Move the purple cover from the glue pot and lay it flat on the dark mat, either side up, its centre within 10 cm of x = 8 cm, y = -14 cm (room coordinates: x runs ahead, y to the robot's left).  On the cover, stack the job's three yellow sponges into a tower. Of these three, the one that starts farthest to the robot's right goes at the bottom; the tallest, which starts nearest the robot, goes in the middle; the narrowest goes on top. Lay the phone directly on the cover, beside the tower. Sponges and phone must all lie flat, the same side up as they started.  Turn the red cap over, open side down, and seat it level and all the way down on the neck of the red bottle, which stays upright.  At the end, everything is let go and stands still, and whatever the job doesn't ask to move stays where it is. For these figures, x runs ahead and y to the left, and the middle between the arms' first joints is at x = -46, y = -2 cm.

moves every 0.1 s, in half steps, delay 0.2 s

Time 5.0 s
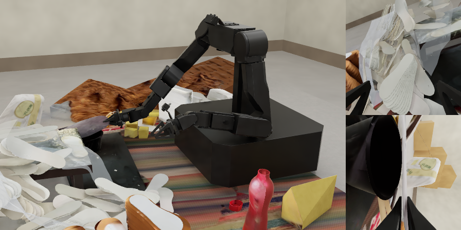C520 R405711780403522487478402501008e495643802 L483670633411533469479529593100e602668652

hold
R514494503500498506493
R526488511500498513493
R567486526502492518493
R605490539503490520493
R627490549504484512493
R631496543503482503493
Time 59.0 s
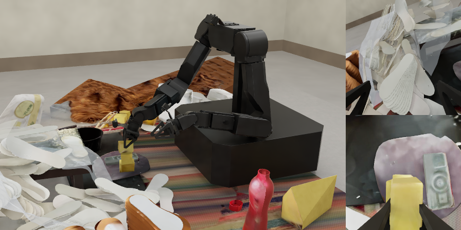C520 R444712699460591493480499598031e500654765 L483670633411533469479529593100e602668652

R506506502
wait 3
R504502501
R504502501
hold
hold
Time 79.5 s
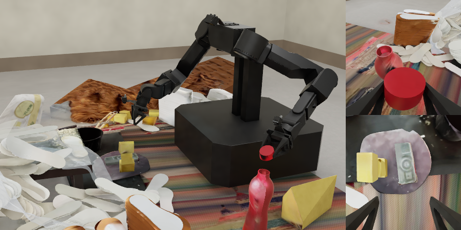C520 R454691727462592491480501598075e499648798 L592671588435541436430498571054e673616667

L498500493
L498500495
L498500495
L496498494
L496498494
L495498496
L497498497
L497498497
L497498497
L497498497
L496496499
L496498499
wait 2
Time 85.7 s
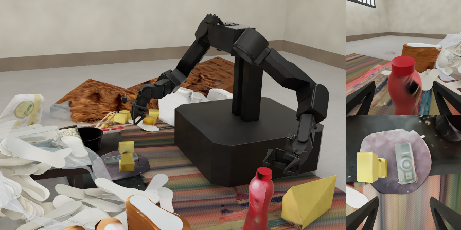C520 R454691727462592491480501598075e499648798 L596677575429497430430499571086e663632661

hold
hold
hold
hold
hold
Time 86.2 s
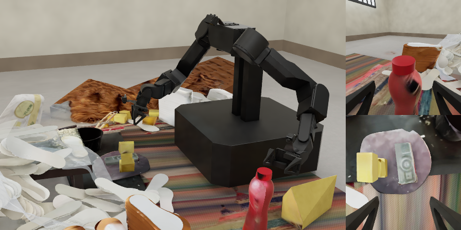C520 R454691727462592491480501598075e499648798 L596677575429497430430499571086e664632662

hold
hold
hold
hold
hold
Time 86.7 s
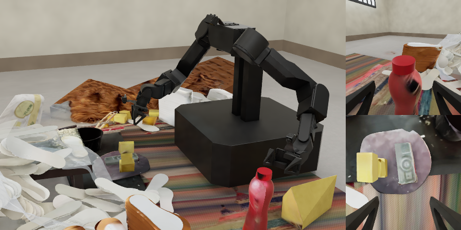C520 R454691727462592491480501598075e499648798 L596677575429497430430499571086e664632662

hold
hold
hold
hold
hold
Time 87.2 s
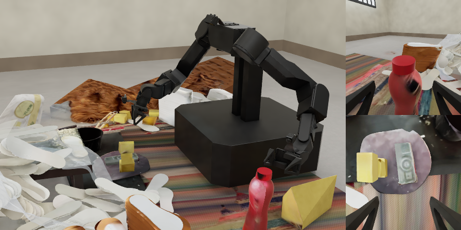C520 R454691727462592491480501598076e499648798 L596677575429497430430499571086e664632662

done
